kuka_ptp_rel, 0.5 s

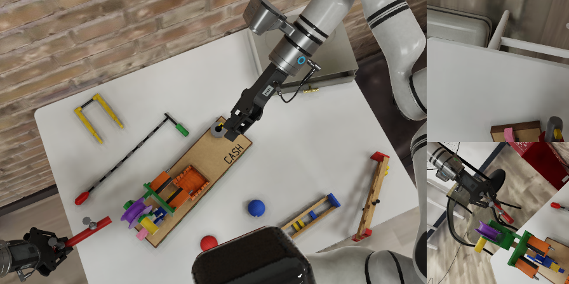R joints 55 83 -90 -46 -72 -112 147, 308 -90 296, -32 76 -57, 68 -24 -70, 30. L joints -12 -60 94 92 78 90 -294, 248 286 179, 0 -44 -90, 98 19 -9, 15. Camera 116 27 990, 25 -11 -96, -39 -92 0

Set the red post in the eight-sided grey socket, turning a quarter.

R: PTP_REL {A1 -0.30, A2 -0.14, A3 0.15, A4 0.03, A5 -0.10, A6 0.14, A7 -0.27}
R: GRIP(31.3)
L: PTP_REL {A1 -25.48, A2 -9.30, A3 5.21, A4 -19.77, A5 -5.40, A6 5.78, A7 -6.87}
L: GRIP(0.0)
